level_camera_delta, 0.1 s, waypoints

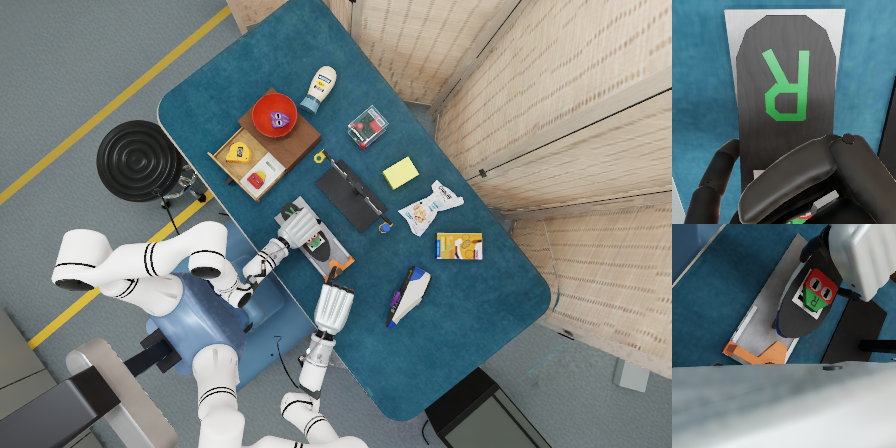R -22 1007 -128, -26 85 47, 29 -39 87, 89, tips -32 50 140, -35 154 137, -30 80 72, -46 83 66, -64 89 60. L -108 1136 30, 10 99 -14, 77 1 64, 68, tips 36 60 138, 39 142 136, 32 81 71, 49 85 65, 65 90 57. Camera 1235, -1 100 4, 100 1 0

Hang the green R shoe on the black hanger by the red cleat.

R475460491516483485507t500501500i500499500m500500500 L501460501500506499454i500500500m500500500r500500500
